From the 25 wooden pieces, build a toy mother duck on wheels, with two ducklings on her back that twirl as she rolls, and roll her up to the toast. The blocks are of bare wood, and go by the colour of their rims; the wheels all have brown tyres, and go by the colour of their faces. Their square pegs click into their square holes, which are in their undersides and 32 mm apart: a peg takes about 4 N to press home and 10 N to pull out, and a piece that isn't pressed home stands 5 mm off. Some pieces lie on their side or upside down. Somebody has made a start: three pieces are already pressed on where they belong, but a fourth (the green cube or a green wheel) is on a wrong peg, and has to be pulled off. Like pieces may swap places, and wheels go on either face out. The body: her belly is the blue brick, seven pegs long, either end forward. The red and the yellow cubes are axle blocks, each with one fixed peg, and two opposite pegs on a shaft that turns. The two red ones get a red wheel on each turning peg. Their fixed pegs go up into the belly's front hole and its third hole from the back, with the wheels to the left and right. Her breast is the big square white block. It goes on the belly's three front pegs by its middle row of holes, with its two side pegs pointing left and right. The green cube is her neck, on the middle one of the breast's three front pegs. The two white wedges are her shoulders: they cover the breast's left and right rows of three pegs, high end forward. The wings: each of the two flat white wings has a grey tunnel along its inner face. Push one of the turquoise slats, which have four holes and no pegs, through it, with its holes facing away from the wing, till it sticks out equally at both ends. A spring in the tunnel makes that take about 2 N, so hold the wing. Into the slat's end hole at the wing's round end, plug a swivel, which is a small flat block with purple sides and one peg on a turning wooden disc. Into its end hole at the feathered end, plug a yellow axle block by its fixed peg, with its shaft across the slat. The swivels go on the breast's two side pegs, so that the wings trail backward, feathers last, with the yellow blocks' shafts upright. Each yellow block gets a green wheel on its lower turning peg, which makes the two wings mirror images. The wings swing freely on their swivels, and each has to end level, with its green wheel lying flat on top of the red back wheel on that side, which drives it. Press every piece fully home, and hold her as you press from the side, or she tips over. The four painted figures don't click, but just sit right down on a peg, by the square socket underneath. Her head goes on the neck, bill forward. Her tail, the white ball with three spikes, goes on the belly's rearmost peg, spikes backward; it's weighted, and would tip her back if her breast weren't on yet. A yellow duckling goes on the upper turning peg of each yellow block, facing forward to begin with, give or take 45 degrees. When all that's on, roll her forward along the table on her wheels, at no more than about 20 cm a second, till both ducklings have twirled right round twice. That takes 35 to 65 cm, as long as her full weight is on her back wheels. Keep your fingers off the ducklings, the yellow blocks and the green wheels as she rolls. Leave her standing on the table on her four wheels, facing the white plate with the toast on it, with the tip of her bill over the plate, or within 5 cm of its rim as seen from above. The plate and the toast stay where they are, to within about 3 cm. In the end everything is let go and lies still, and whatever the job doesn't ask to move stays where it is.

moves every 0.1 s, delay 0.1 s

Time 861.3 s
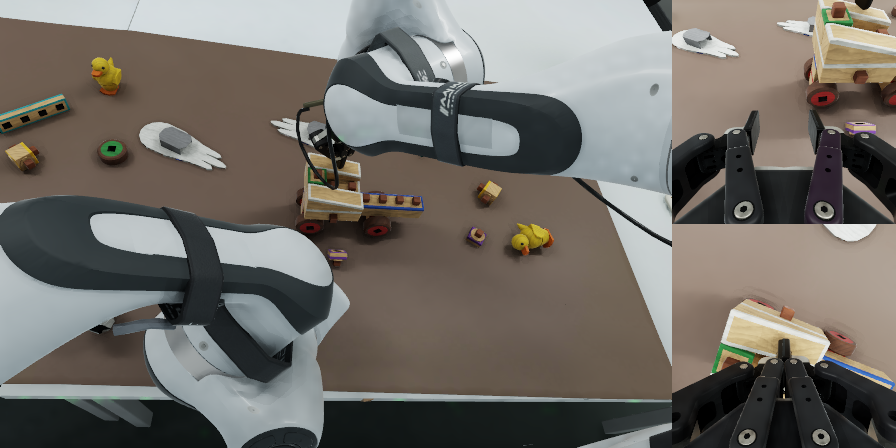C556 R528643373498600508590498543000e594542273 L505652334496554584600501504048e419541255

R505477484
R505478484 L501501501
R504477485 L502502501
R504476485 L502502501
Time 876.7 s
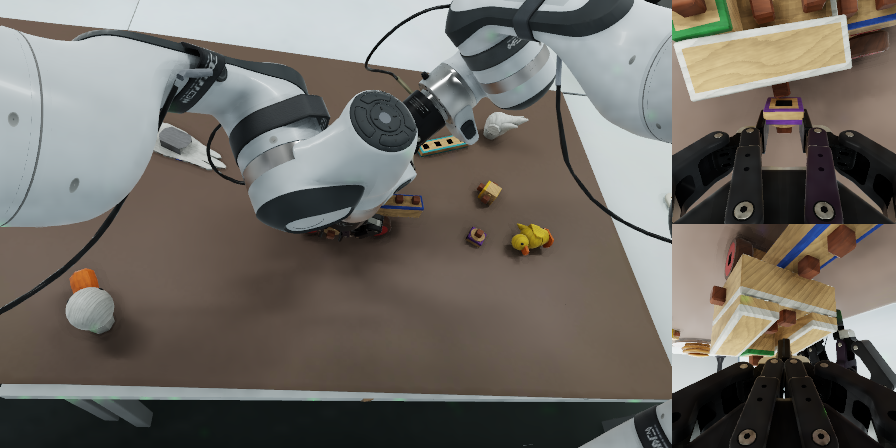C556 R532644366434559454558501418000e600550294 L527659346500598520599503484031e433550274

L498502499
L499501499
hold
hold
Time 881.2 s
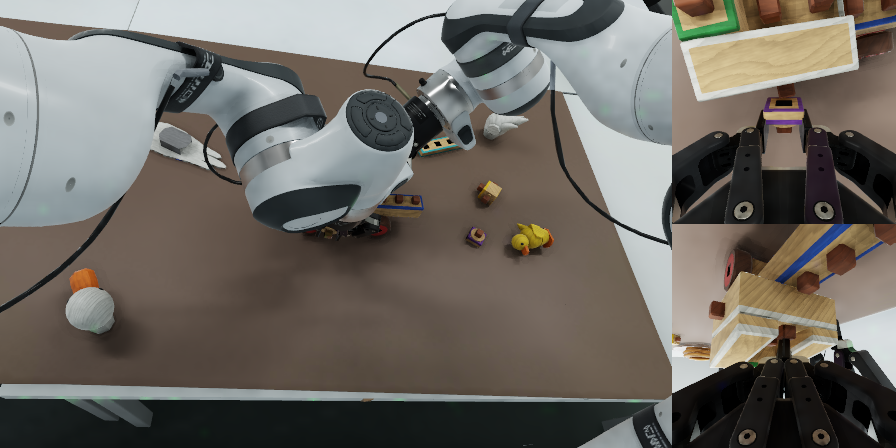C556 R532647366434559454557500418000e600550295 L526660347500598521599503485031e432550274

R507544500503498495500 L503501510
R507544500503498495500 L504501508
R507544500503498495500 L505501506
R507544500503498495500 L505501506
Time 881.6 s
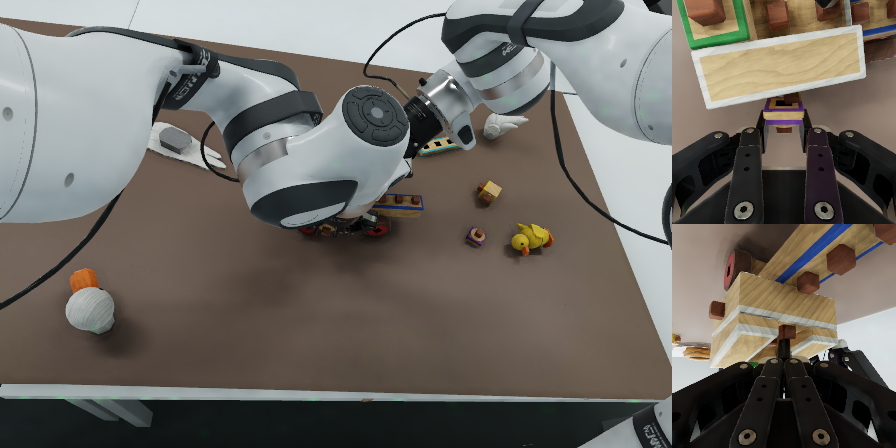C556 R532647366434559454557500418000e600550295 L525660348500598521599503485031e432550275

R507544500503498495500 L505501506
R507544500503498495500 L505500506
R507544500503498495500 L504500506
R507544500503498495500 L503499505
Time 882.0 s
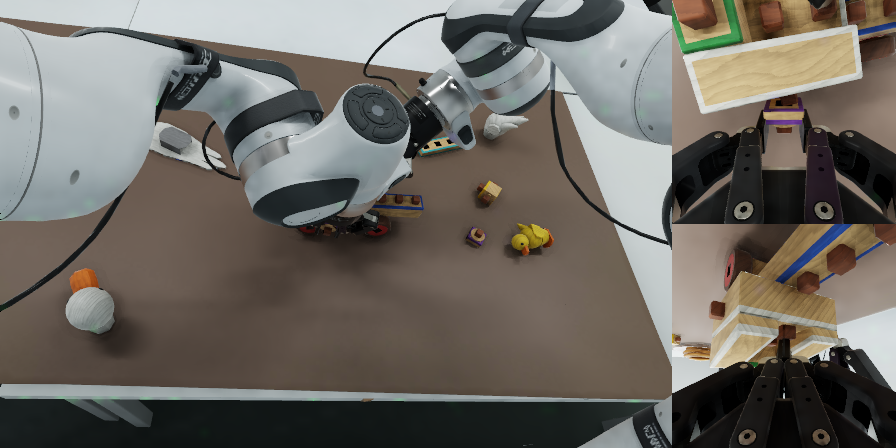C556 R532647366434559454557500418000e600550295 L526660348500598519599503483031e433550275

R507544500503497495500 L502498505
R507544500503497495500 L501498505
R507544500503497495500 L504496505499498500490
R507544500502497495500 L506494504497497500490
R507544500502498495500 L508492504496495500490
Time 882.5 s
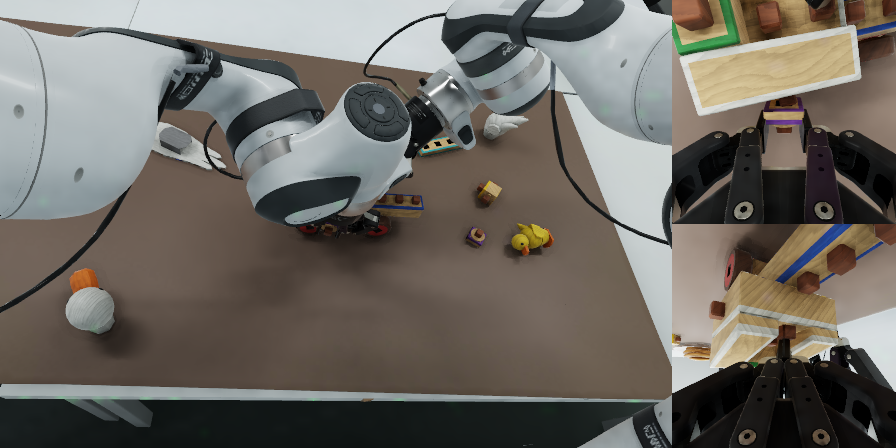C556 R532647366434559454557500418000e600550295 L526660348500598518599503484031e433550276

R507544499502498495500 L509490504496495499490
R507544499502498495500 L509491504497496499490
R507544499502497495500 L507492505
R507544499502497495500 L506493505
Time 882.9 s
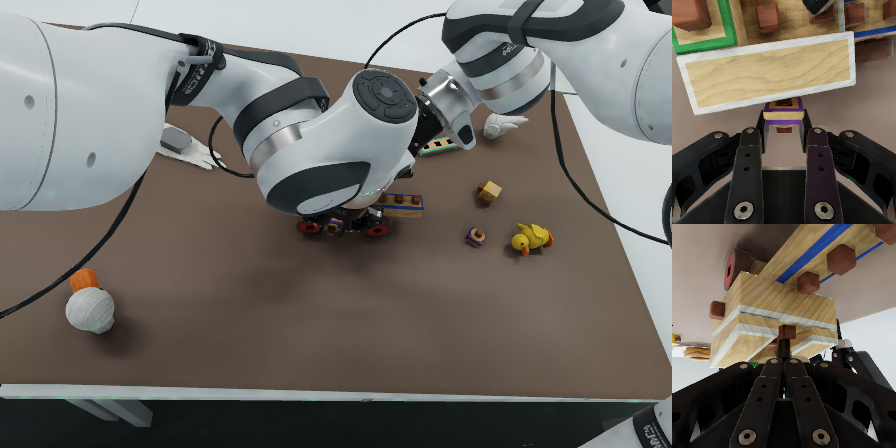C556 R532647366433559454557500418000e600550295 L527659348499599513599502489031e434551277

R507544499502497495500 L505493505
R507544499502497495500 L505493505
R507544499502497495500 L505493505
R507544499502497495500 L505493505
R507544499502497495500 L505493505
R507544499502497495500 L505492505499498499490
R507544499502497495500 L506490505497496499490
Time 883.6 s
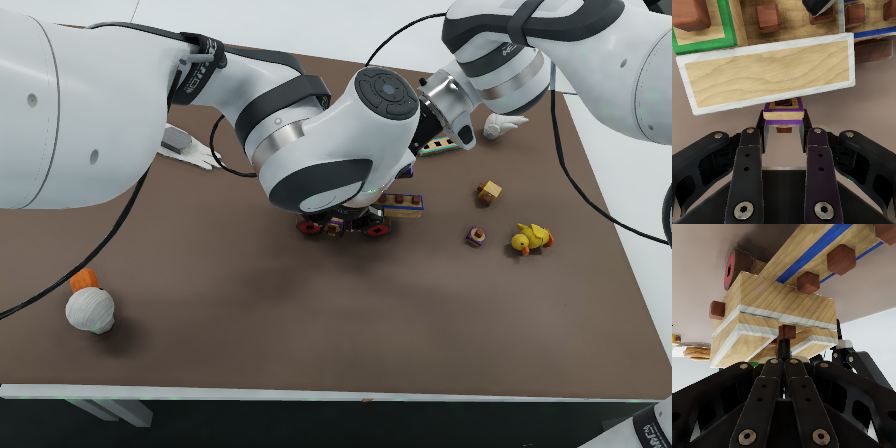C556 R532647366433559454557500418000e600550295 L527659348499599512599502489031e434552277

R507544499502497495500 L506490505496494499490
R507544499502497495500 L506490505495494499490
R507544499502497495500 L506491506495493499490
R507544499502497495500 L506492503493492499490
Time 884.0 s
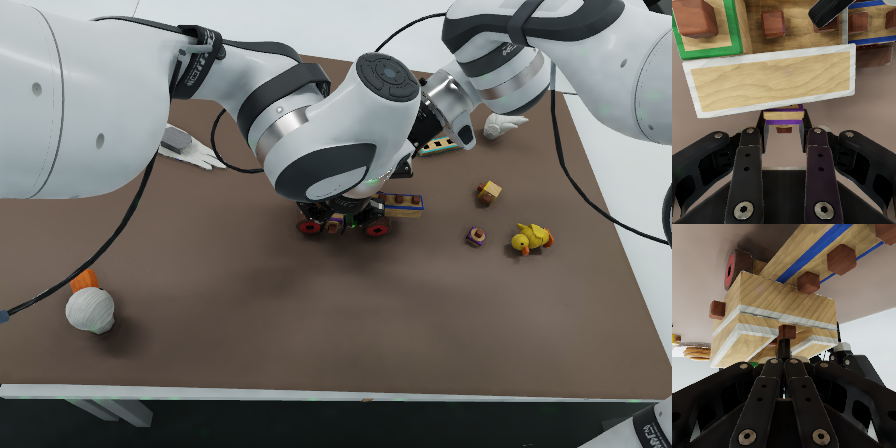C556 R532647366433559454557500418000e600550295 L528658348499600507600501495031e435553279

R507544499502497495500 L506492503493492500490
R507544499502497495500 L506492503493492500490
R507544499502497495500 L506493502496494500490
R507544499502497495500 L506493502498496499490
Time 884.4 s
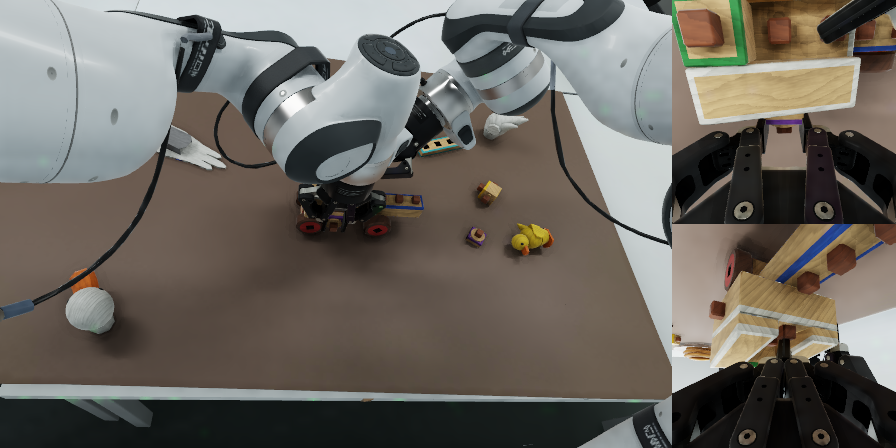C556 R532647366433559454557500418000e600550295 L528658349499600499600501501031e436554281

R507544499502497495500 L505493501500497499490
R507544499502497495500 L505493501
R507544499502497495500 L505493501
R507544499502497495500 L505493501
R507544499502497495500 L505493501
R507544499502497495500 L505493501
R507544499502497495500 L504496502
R507544499502497495500 L502498503
R507544495502497495500 L501499505
R508544490501496495500 L500500507
R508544490501496495500 L500500511502498499490
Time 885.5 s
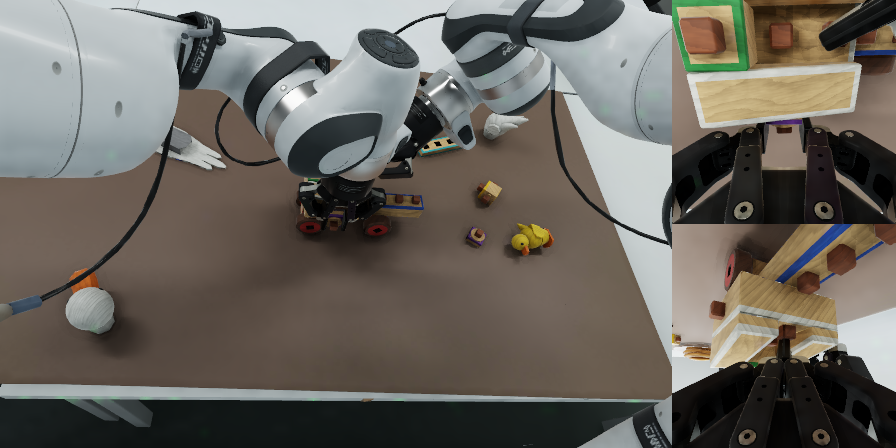C556 R532647366433559454557500418000e600550295 L528658350499600498600501502031e436555282

R508544490501496495500 L500499514503498499490
R508544490501496495500 L500499515503499499490
R508544490501496495500 L499499518504498499490
R508544490501496495500 L499499521504497499490
R508544490501496495500 L499498523505497499490
R508544490501496495500 L499499523505495499490
R508544490501496495500 L498499523505493499490
R508544490501496495500 L499499523505496499490
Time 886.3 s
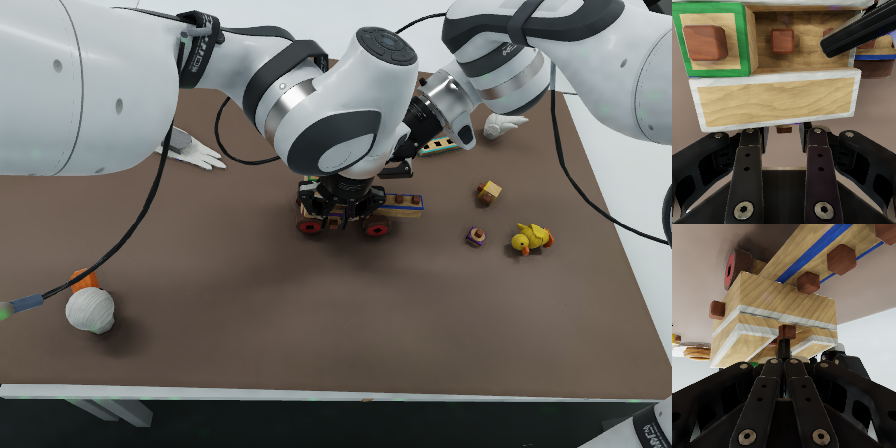C556 R532647366433559454557500418000e600550295 L528658350499600498600501503031e436555282

R508544490501496495500 L499498523505501499490
R508544490501496495500 L500498523505504499490
R508544490501496495500 L500499523505507499490
R508544490501496495500 L500499523505502499490
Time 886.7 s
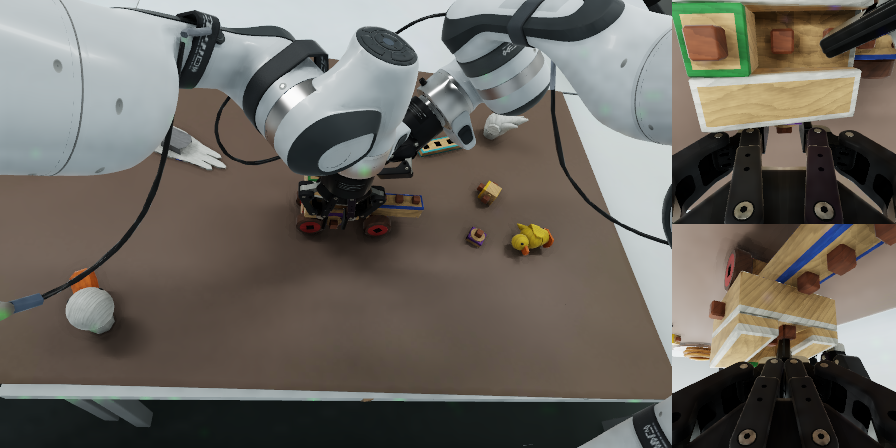C556 R532647366433559454557500418000e600550295 L528658350499600498600501502031e436555282

R507544490501496495500 L499499523505498499490
R507544490501496495500 L499499523505497499490
R507544490501496495500 L499499523505497499490
R508544490501496495500 L499499522505498499490
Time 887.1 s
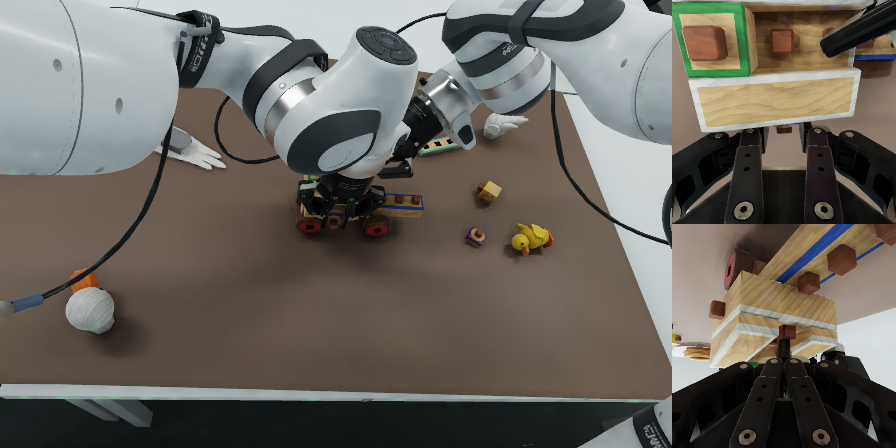C556 R532647366433559454557500418000e600550295 L528658350499600498600501502031e436555282

R508544490501496495500 L499499522505498499490
R508544490501496495500 L499499522505498499490
R508544490501496495500 L499499522505498499490
R508544490501496495500 L499499522505498499490
R508544490501496495500 L499499522505498499490
R508544490501496495500 L499499522505498499490
R508544490501496495500 L499499522505498499490
R508544490501496495500 L499499522505498499490
R508544490501496495500 L499499522505498499490
R508544490501496495500 L499499522505498499490
R507538491501497495500 L499499520504498499490
R506533492501497496500 L500499517504498499490
R505527494500498497500 L500499514503499499490
R504522495500498497500 L500500511
R504522495500498497500 L500500511
R503518496 L500500509502499499490
R502514497500499498500 L500500508
R502511498 L500500506
R502511498 L500500506
R501509498500499499500 L500500504501500500490
R501506499 L500500503
R500503500500500500500 L500501502
R500501500 L500501500
L500501500500500500517
L500501500500500500517
L500501500500500500517
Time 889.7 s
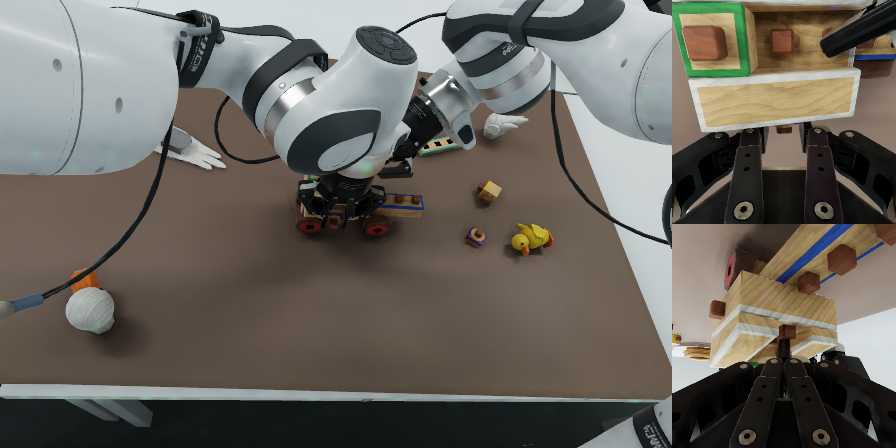C556 R532647366433559454557500418000e600550295 L528658350500600498600500502036e436555282

L500501500500500500512
L499502498
L499502497
L498502498
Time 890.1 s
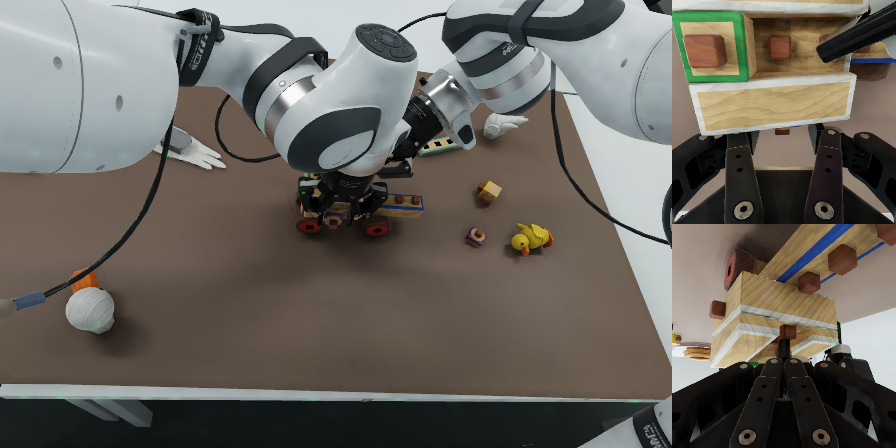C556 R532647366433559454557500418000e600550295 L528658351500600498600500502048e436555283

L498501498
L498501498
L498500498
L498500499
L498500499
L498500499
L498500499
L498500499
L498500500
L498499500
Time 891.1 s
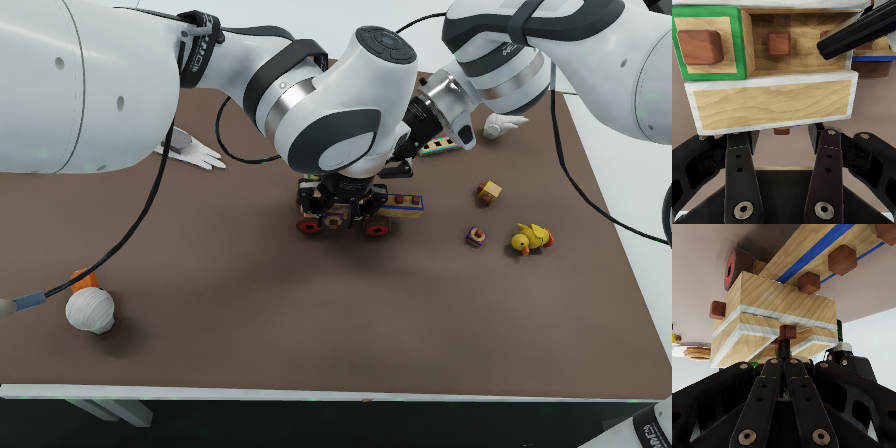C556 R532647366433559454557500418000e600550295 L528658350500600498600500502048e436555283

hold
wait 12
R500496500 L500498500
R500492500 L500495500
R507483500499501498535 L500486500
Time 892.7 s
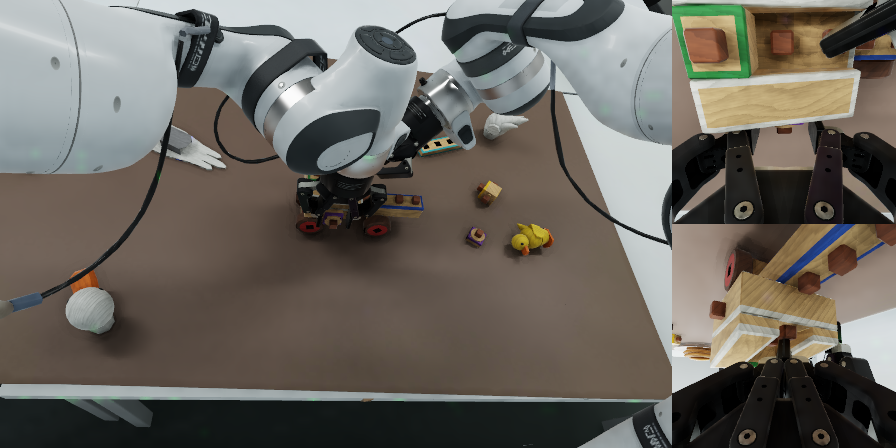C556 R532647366433559454557500418000e600550295 L528658350500600498600500502048e436554282

R514474499499502496535 L500479500
R537471497498507488540 L500470500
R557470494498511481540 L500465499
R579476490497519469527 L501467499
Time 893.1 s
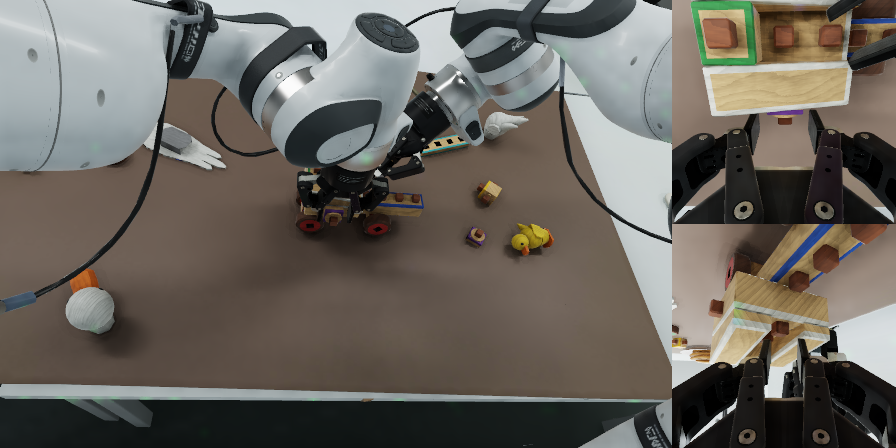C556 R539644369435563457552494414039e601548291 L527651351500600500600500502048e435553281

R591482484497527460514 L502473499
R596488481499536454500 L503484498
R596491479502542450500 L504492498
R590503478505543454500 L505497498
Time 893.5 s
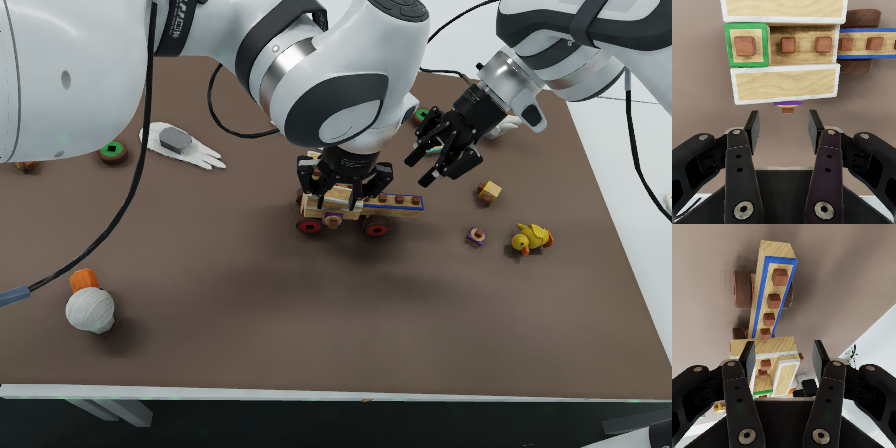C556 R567643369457586471514475404053e604542277 L527645351500600501600500502048e433552279

R584514478508542459500 L505499498
R575536480510536467500 L505499498
R567553483510531473500 L505499498
R556558485509525479500 L506499499
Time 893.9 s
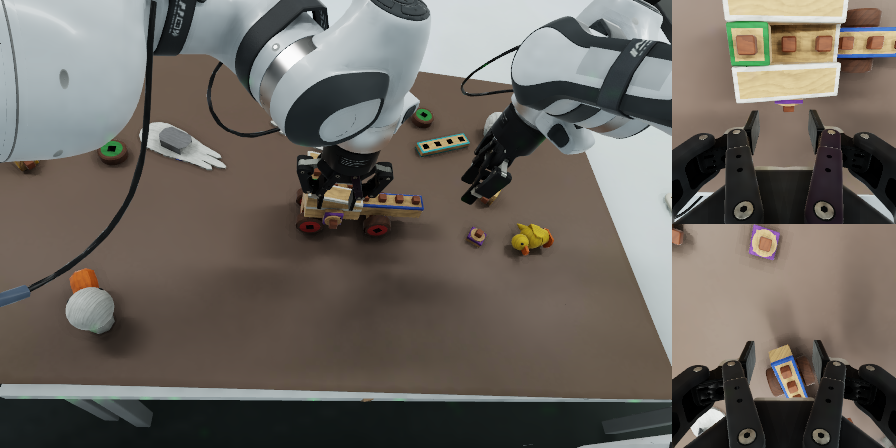C556 R589652366484598491467486407053e606538263 L526644350499600500600501502048e433552279

R549555488508520482500 L506500500
R535537492506513487500 L505502500
R524524496504508490500 L504503500
R514516501503504494500 L503503499
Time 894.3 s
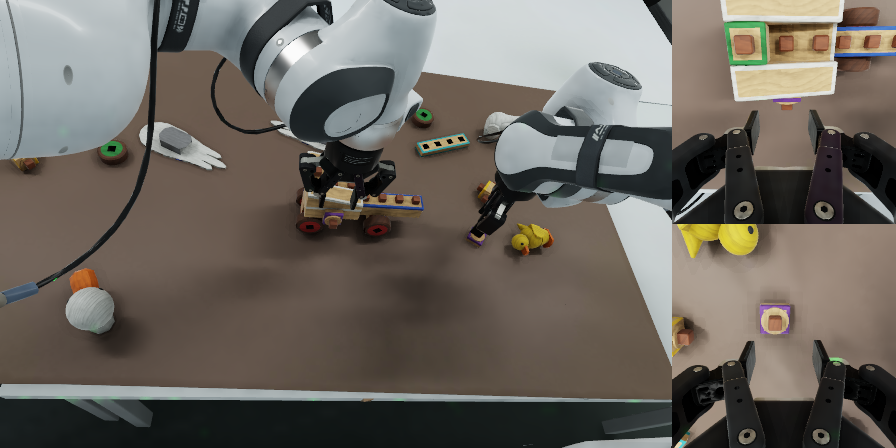C556 R600668362496600498450496413053e606538263 L527644351499600499600501502048e434552280

R509513503502502495500 L502501498
R508512504502501496500 L501499498
R507511504501500496500 L500498498
R507506504501500496500 L499498499
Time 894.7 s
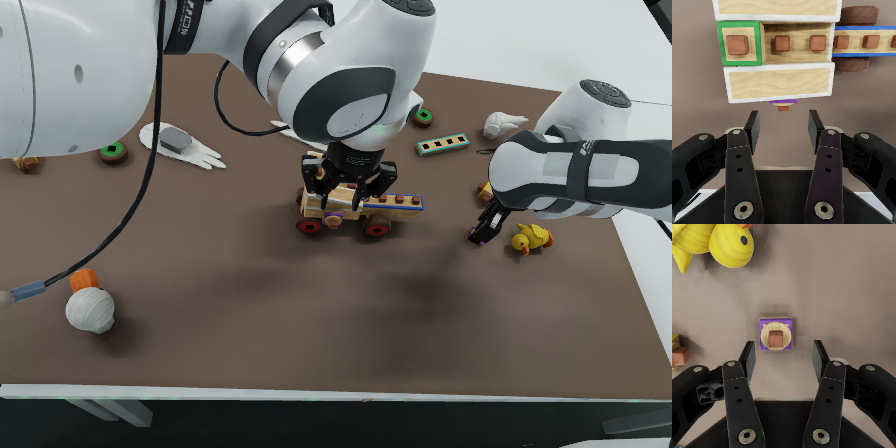C556 R601672362496600499449497414053e606539265 L528645351500600498600501502048e434553280

R507502504501500496500 L499499499
R507499504501500496500 L498499499
R507497504502500496500 L498499499
R507496504502500496500 L498499499
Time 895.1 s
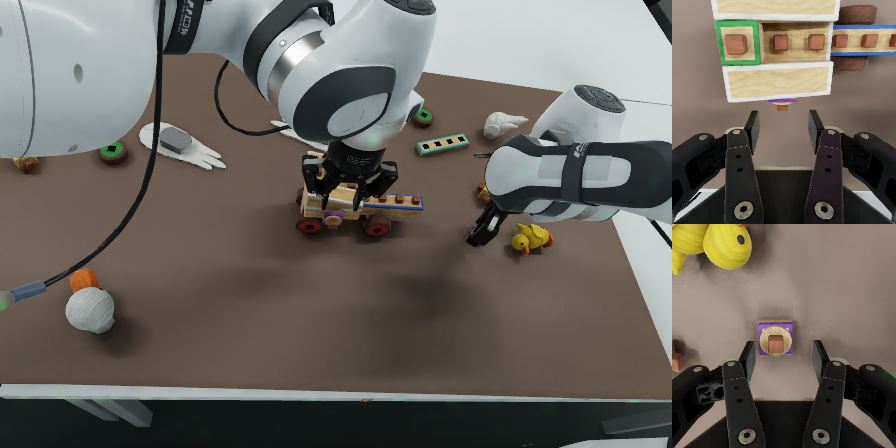C556 R601674362497600498449497414053e606539267 L528645351500600498600500502048e434553280

R507497504502500496500 L498499500
R505497502 L498499499
R503497501 L498499499
R502497501 L498499499
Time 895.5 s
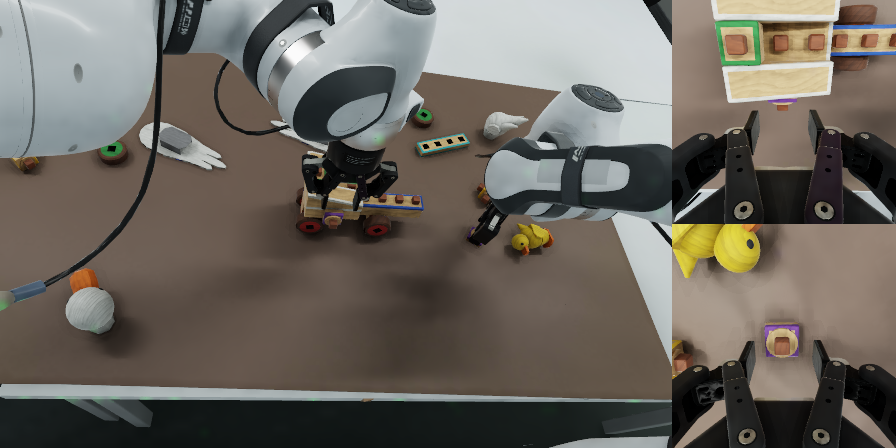C556 R602673363500600500449500414053e606539267 L528645351500600498600500502048e434553280

R501498500 L498499499
R501498500
R500498500
R500498499
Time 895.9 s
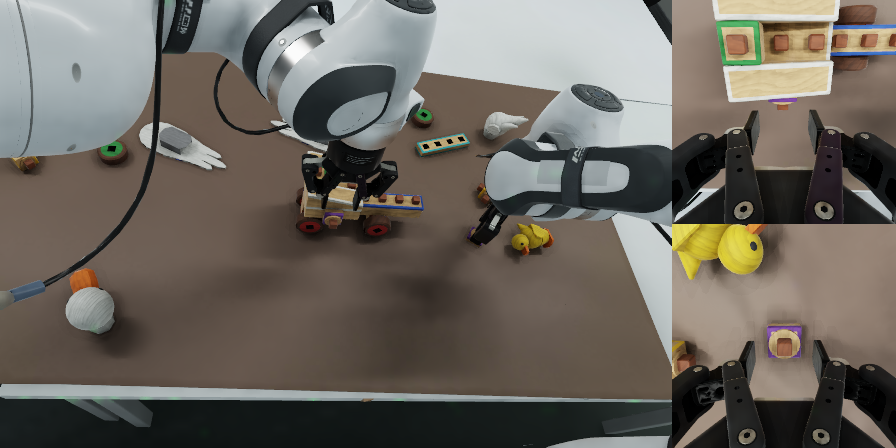C556 R603673363500600500449500414053e606539267 L528644351500600498600500502048e434553280

R500498499
R500498499
R500498499
R500498499
R500498499
R500498499
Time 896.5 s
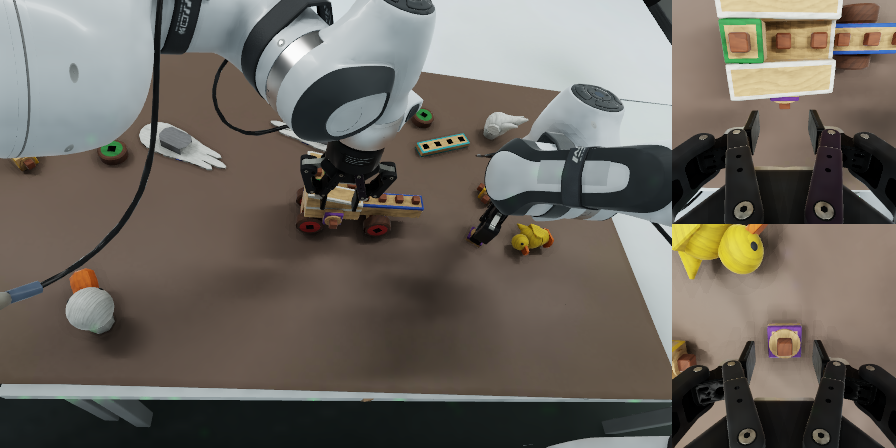C556 R603673363500600500449500414053e606539266 L528644350499600498600501502048e434553280

hold
hold
hold
R500501498
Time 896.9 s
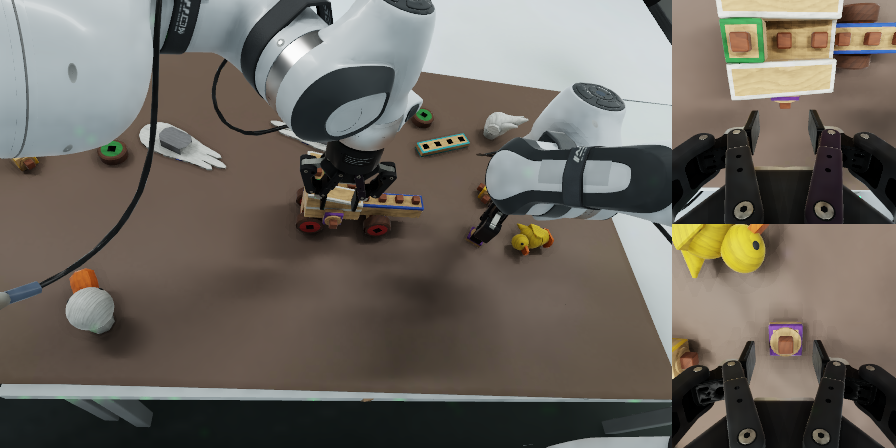C556 R603673363500600500449500414053e606539266 L528644350499600498600501502048e434552280

R500501498
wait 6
R500503499
R500506499
R499509499
R499510501499500500500
R499512502
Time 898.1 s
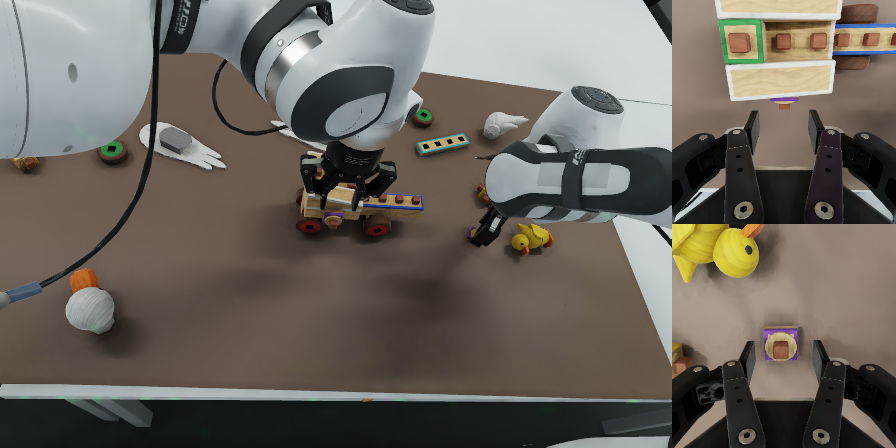C556 R603674362500600499449499414053e606539266 L528644350500600498600500502048e434552280

R499513504
R499512505
R499511506
R499510508
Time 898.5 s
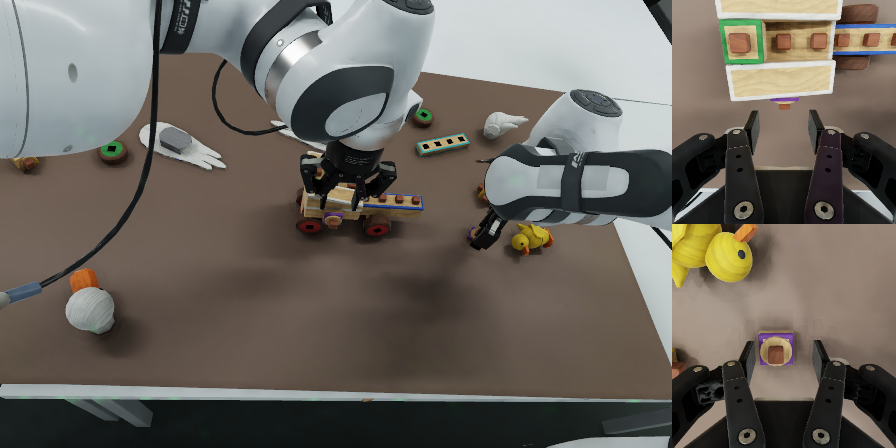C556 R603674361500600499449499414053e606539266 L528644350500600498600500502048e434552280

R499510508
R499510508
R499510508
R499510507500500501460
R499508506500500501460
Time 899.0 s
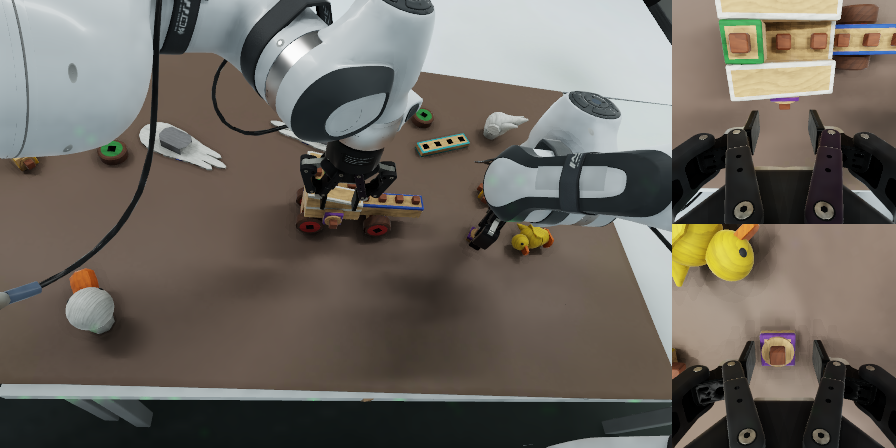C556 R603676362500600499449499414052e606539267 L528644350500600498600500502048e434552280

R499504505500500501460
R499500504500500501464
R499499503500500500469
R499499502500500500469
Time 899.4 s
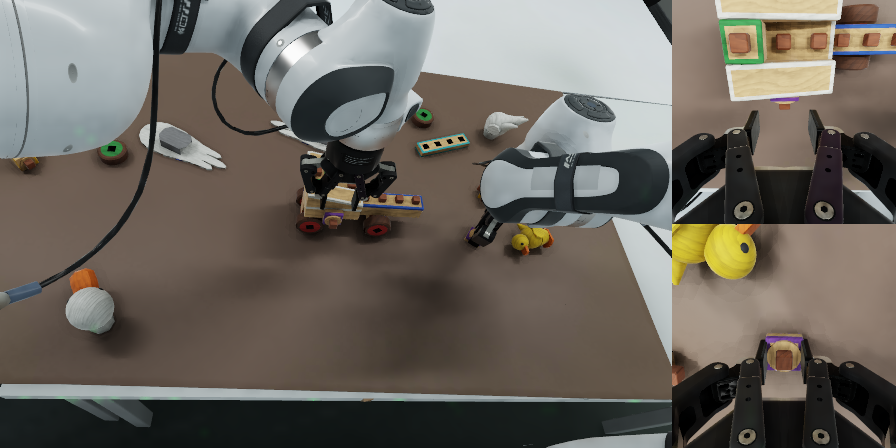C556 R603677363500600499449500414031e606540269 L528644350500600498600500502048e434552280

R499499501500500500469
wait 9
R500495499
R500491499
R497475499499497501490
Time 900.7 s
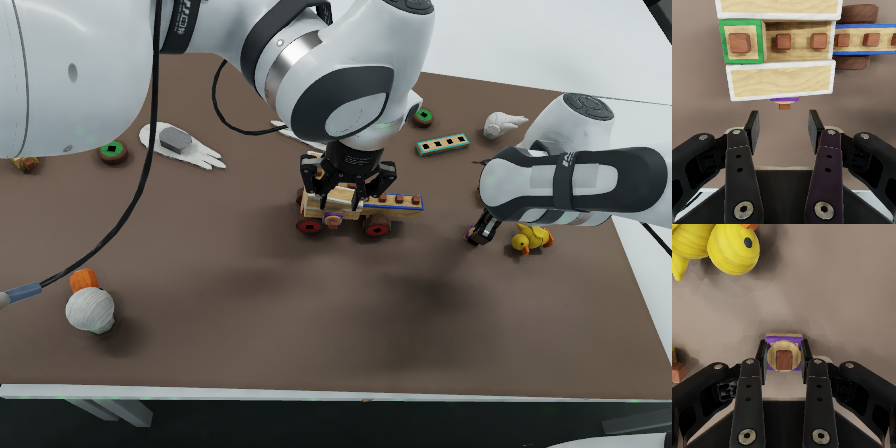C556 R602677363500600500449500414031e606539269 L528644350500600498600500502048e434552280

R494460498498495502490
R487436497498490504490
R482419495498486507490
R476407493498483509490 L500490500500502499500
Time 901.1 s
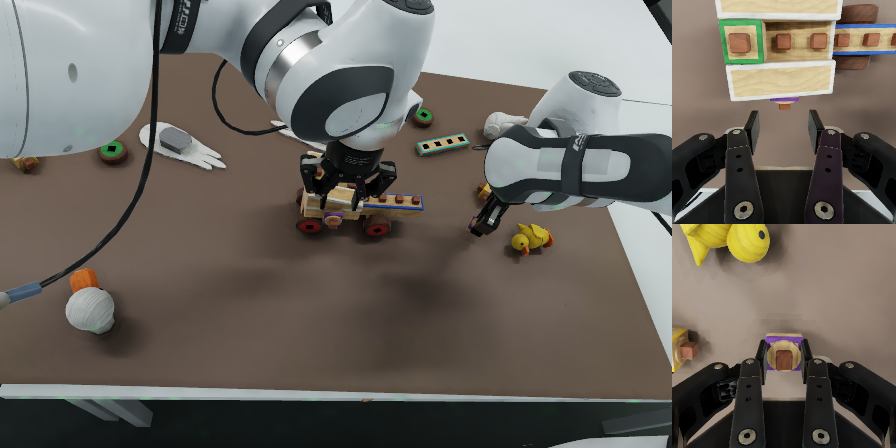C556 R600665365499600496454496411031e606539264 L528644350500600498600500502048e434552280

R473404492498481510490 L500480500500504497500
R462417492498477513490 L499456501499507494500
R452432492498474515490 L498434501499510492500
R434458493499469518490 L494415501498513491506
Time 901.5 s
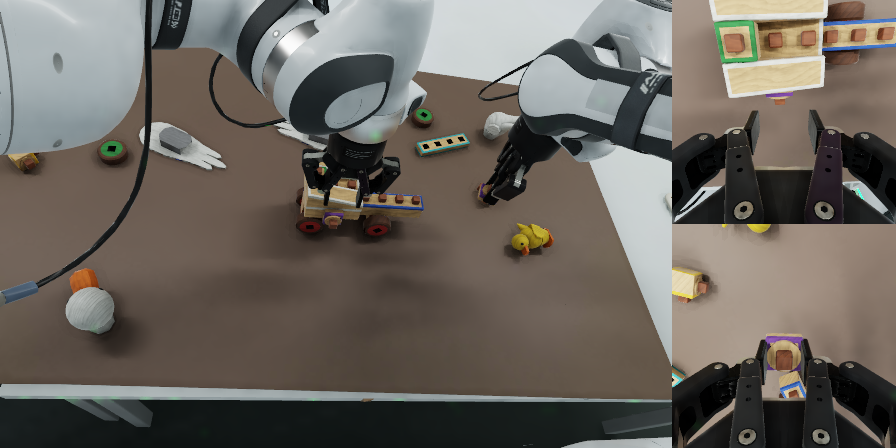C556 R590639364491599493474491404031e606538255 L529637350505600497600495495048e432551278

R422477494499465520490 L491406499497515491506
R412491494499463522490 L482414501498518489506
R409498496498462522490 L474426503498520487500
R407501499500462523490 L454453508499524483500
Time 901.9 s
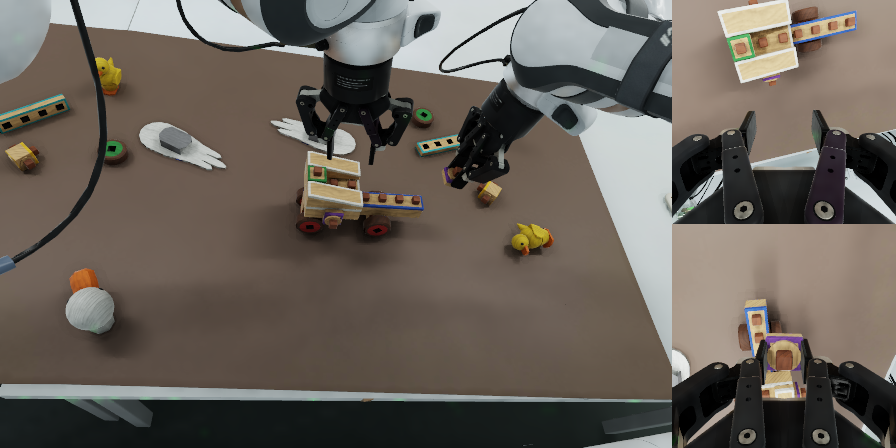C556 R566632361476596487512489401031e605538256 L526610351518598494596481478054e425547273

R406501502501462524490 L436473512500527480500
R405500502503462525490 L419490514501529478500
R406499502504463526490 L409499514503530476500
R406497501506464527490 L408502512506529474500
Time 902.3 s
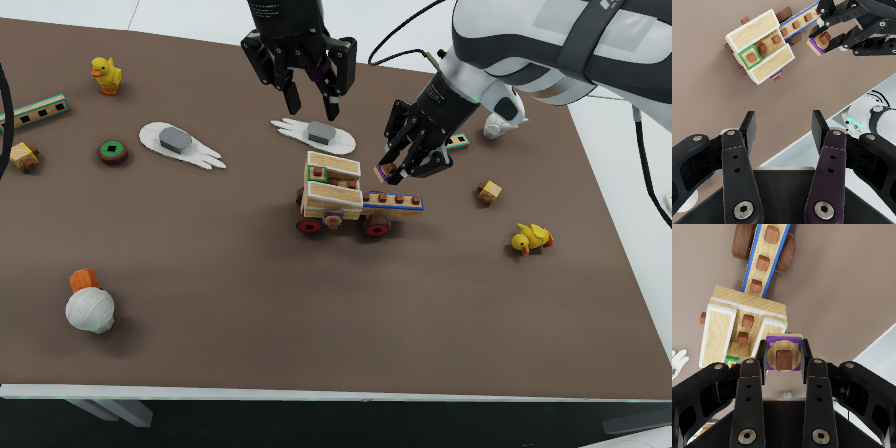C556 R538633360461589477549499413031e601539266 L506602358538591486577460450054e415543267

R406497501507465528490 L409502509508529473500
R405496502509466529490 L414504506509528473500
R405496503511467530490 L419505505510527473500
R405497504512469531490 L436520503510524475500
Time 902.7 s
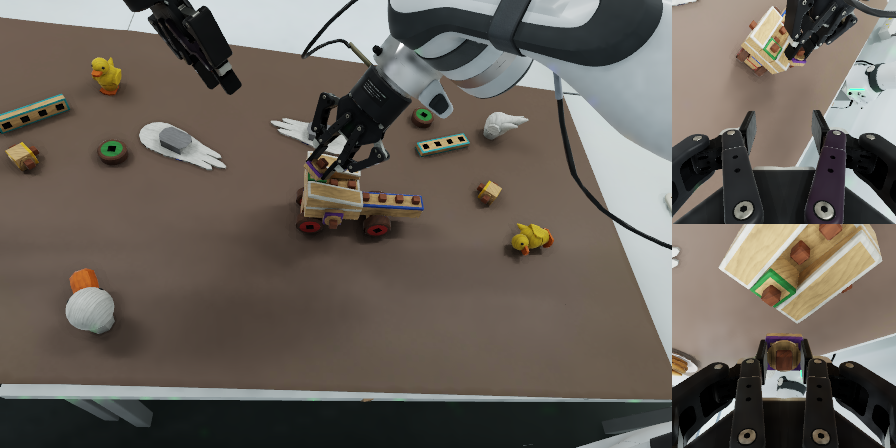C556 R510633358448579468574522436031e595543277 L478603364559578480544448427054e407541263

R405499505513471532490 L451534502509522477500
R410508506512475529490 L474555498507518481500
R415515507511478526490 L490570498505515484500
R432518508508485520490 L500566497503511488500
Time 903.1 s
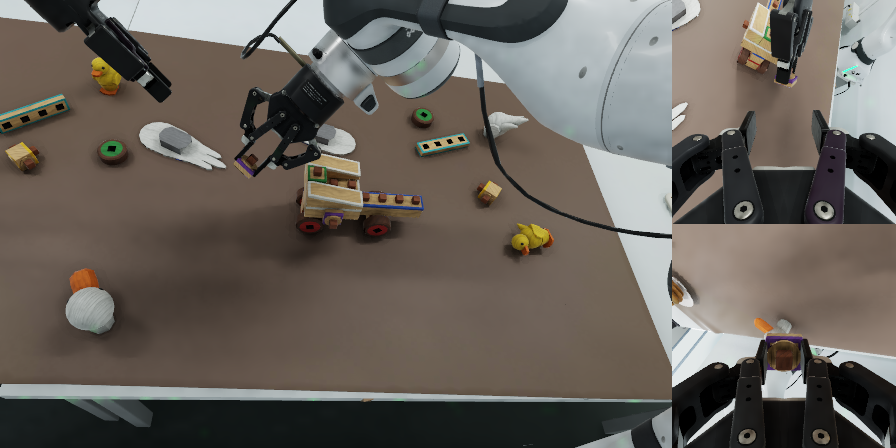C556 R484635357439568460579549463031e588549289 L464615365571566475517450415054e405542266

R447518508506490516490 L503556500502508491500
R467509508504495511490 L506536499501504495500
R481501507502498508490 L508520499501502498500
R490494506502499506490 L512512496
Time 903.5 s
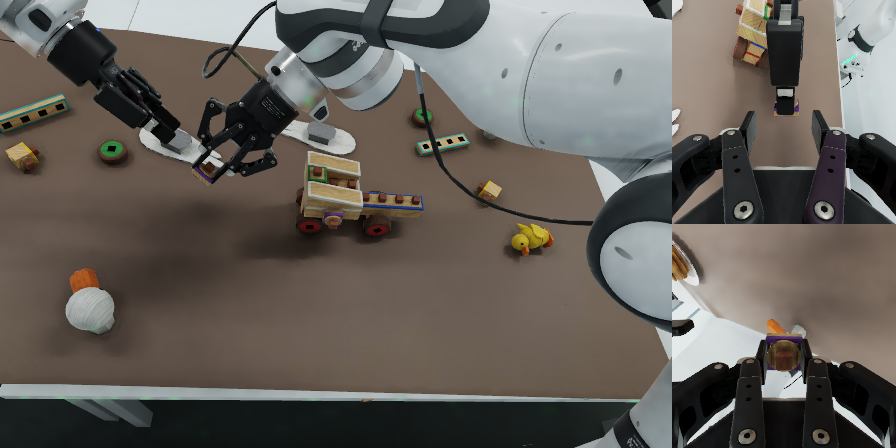C556 R472641358436564457577557471031e582556296 L465630365574561472508450414054e406543272

R493492504501500505490 L517511493
R494492503501500505490 L518511492
R495494501501500505490 L517510492
R496496501500500504490 L512507494
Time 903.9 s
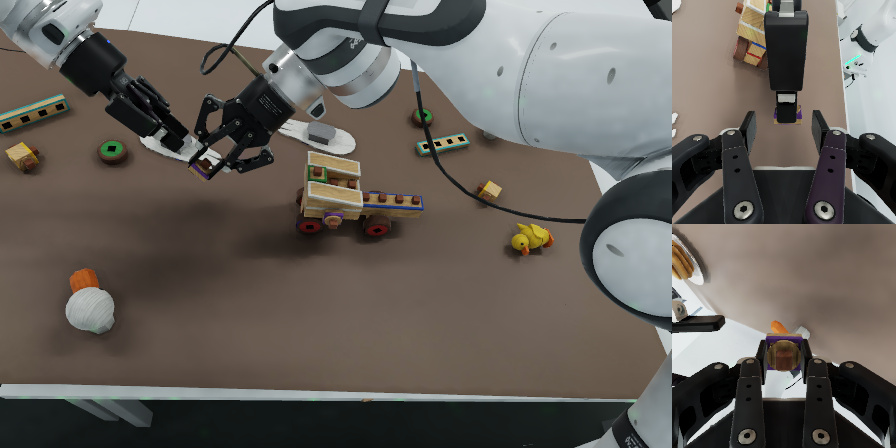C556 R471640358435563457575560472031e582556297 L468633364574561473508451413054e406544273

R498498501 L508504495
L505502497
L505501497
L505501497
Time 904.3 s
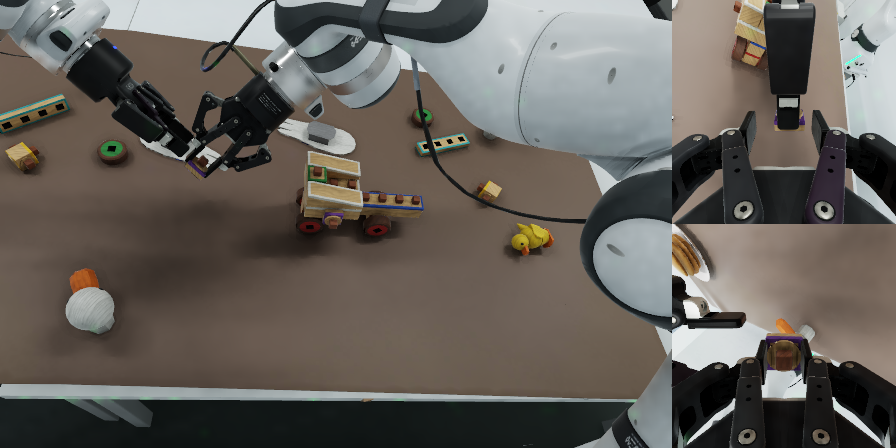C556 R470639359433561457574561472031e582556297 L469634363574561473508451413054e407544273

L505501497
L504501497
L502501498
hold
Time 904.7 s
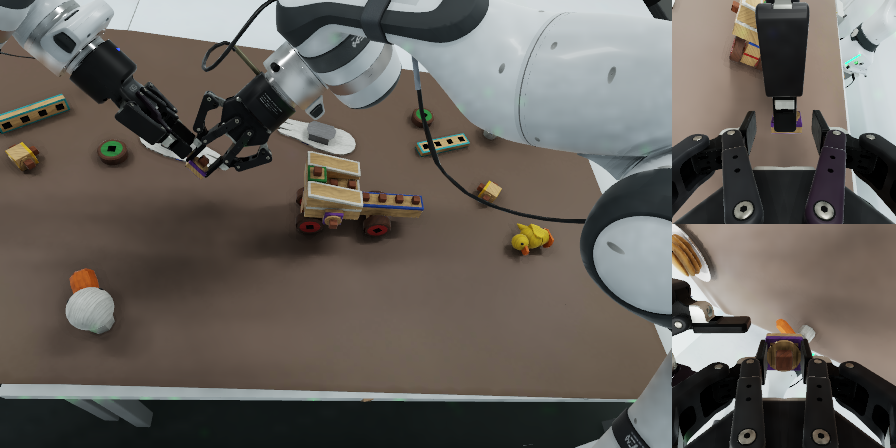C556 R471639359433561457574561472031e582556297 L471634362574561472507451413054e407544273

hold
hold
hold
hold
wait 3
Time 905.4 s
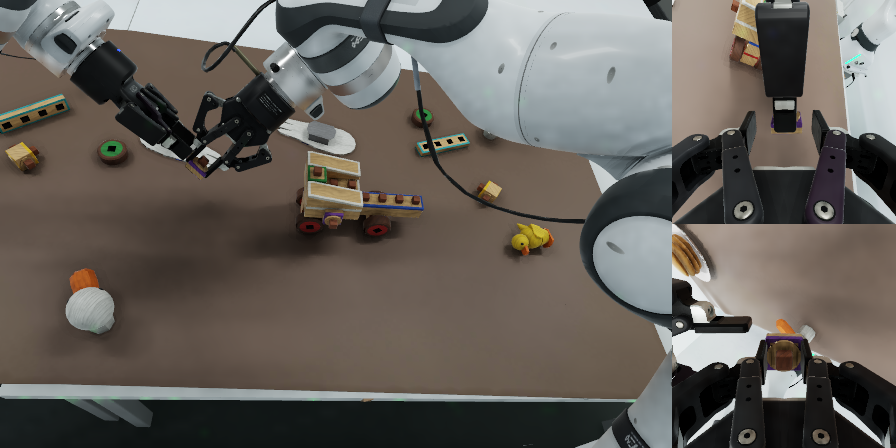C556 R471639359433561457574561472031e582556297 L470634363574561472508451413054e407544273

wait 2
L504502498
L508506496499500500500
L508506496
L509507496
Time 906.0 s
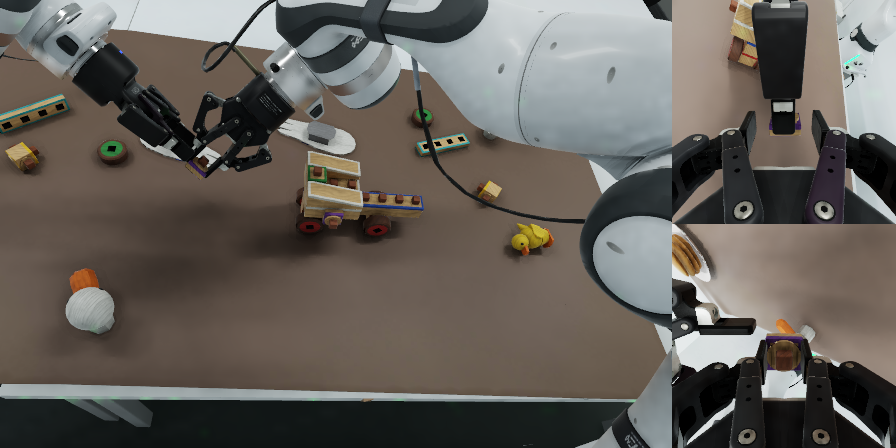C556 R470639359433561457574561472031e582556297 L472635362574561472507450413054e407544273

L508507497499500501500
L509507497
L507506499
L507506499
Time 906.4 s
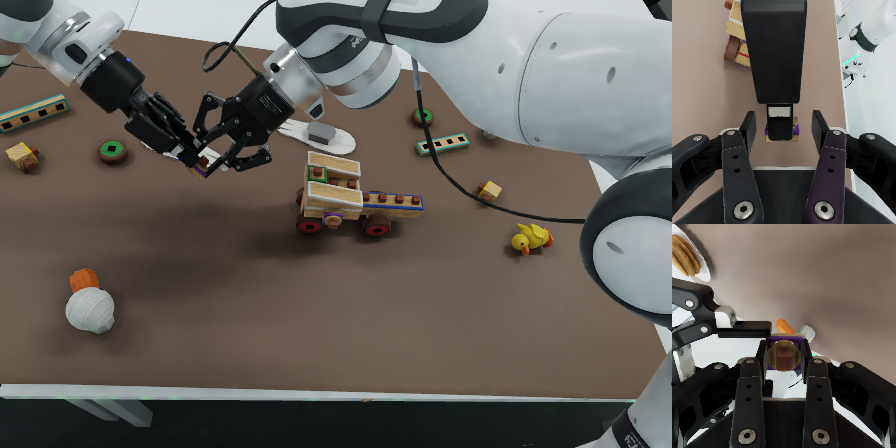C556 R470639359433561457574561472031e582556297 L474636360574561471507450414054e408544273

L508507499499499501500
L508507499
L508507499
L508506499
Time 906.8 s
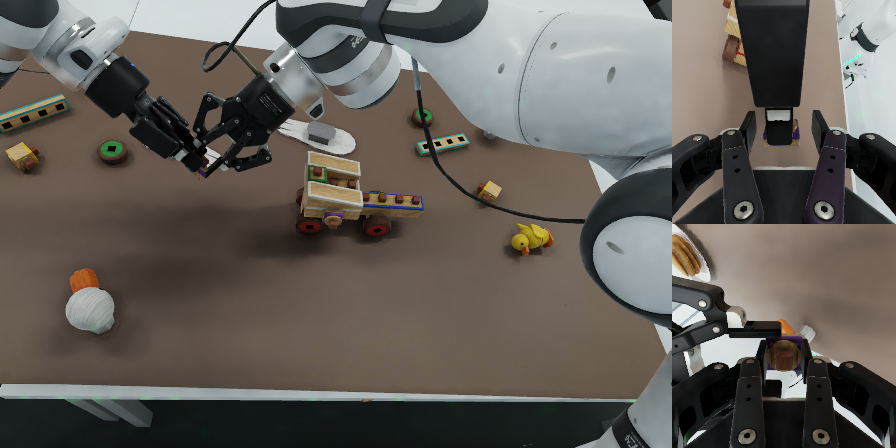C556 R470639359433561457574561472031e582556297 L475638360574561471508450414054e408544273

L506504500
L505503501
L504503502
L504503502
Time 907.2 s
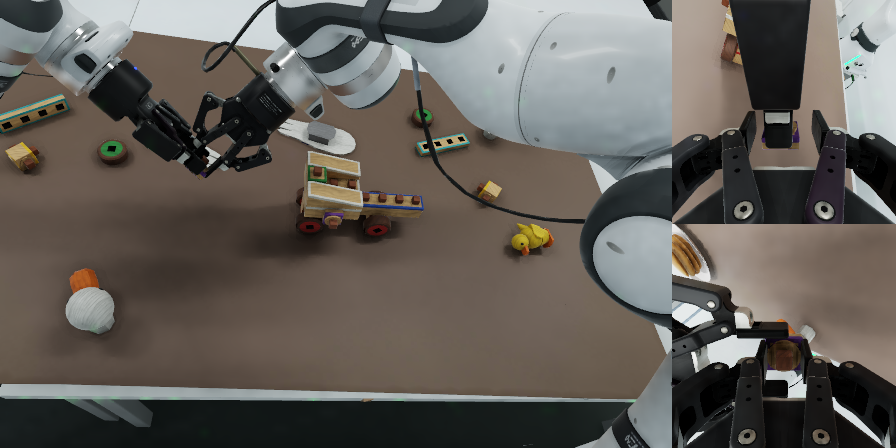C556 R470639359433561457574561472031e582556297 L476638359574561471508450414054e408544273

L504503502
L504502501
L502502501498500501460
L500502502499500500460
L499502503499500500460
